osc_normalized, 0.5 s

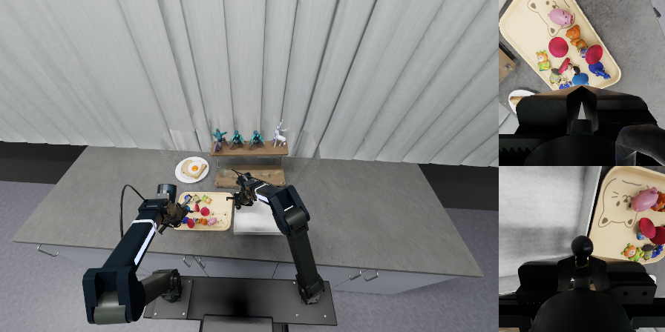R 393 33 79, 21 39 -90, -18 92 36, 19. L 259 254 207, 35 -1 -94, -75 60 -29, 0. Camera -107 -34 987, 63 2 -77, 2 -100 0

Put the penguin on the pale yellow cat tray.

[0.139, 0.298, -0.020, -0.003, -0.003, -0.361, 1.00, 0.000, 0.000, 0.000, 0.000, 0.000, 0.000, 1.00]
